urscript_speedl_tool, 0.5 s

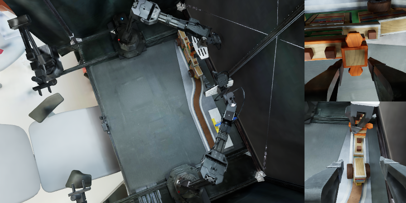R 305 1105 364, -34 39 86, 92 -6 39, 46. L 242 1173 511, -4 100 0, 32 1 -95, 31. Camera 1349, 1 98 20, 100 -1 0

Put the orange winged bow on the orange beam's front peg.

speedl(in_tool([0.000, 0.000, 0.000, 0.00, 0.00, 0.00]), a=5) # right
rq_move(63) # right
speedl(in_tool([0.002, -0.001, 0.018, 0.00, -0.02, 0.00]), a=5) # left
rq_move(255) # left
